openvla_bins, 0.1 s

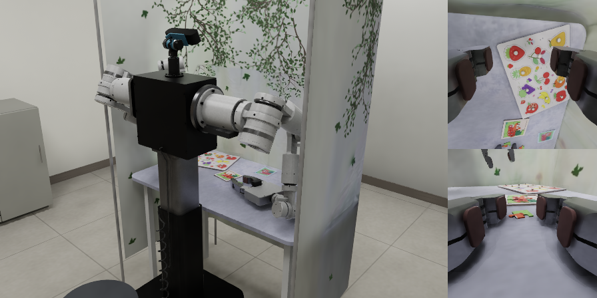R 74 156 2054, -52 -21 83, 86 -15 50, 58. L -237 -41 2305, 17 84 52, 64 -49 59, 102. Camera 869, 0 -94 -34

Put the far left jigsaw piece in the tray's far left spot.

130 126 126 128 128 128 145 128 128 128 128 128 128 255
